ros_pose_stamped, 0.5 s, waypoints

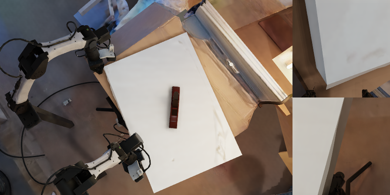R 308 -328 -4, 17 -65 -74, -97 0 -23, 0. L 402 171 15, -13 -44 -89, -25 -85 46, 36. Camera 368 -275 1406, 10 14 -98, 82 -57 0
right_pose: {position: {x: 0.3077, y: -0.3283, z: -0.0041}, orientation: {x: 0.632, y: -0.685, z: 0.321, w: 0.169}}
right_gripper: {position: 0.0000}
left_pose: {position: {x: 0.4020, y: 0.1714, z: 0.0154}, orientation: {x: 0.961, y: -0.139, z: -0.034, w: 0.235}}
left_gripper: {position: 0.0356}

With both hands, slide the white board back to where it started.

right_pose: {position: {x: 0.3033, y: -0.3426, z: 0.0199}, orientation: {x: 0.617, y: -0.680, z: 0.345, w: 0.192}}
left_pose: {position: {x: 0.4021, y: 0.1919, z: 0.0296}, orientation: {x: 0.969, y: -0.139, z: -0.030, w: 0.200}}
left_gripper: {position: 0.0419}
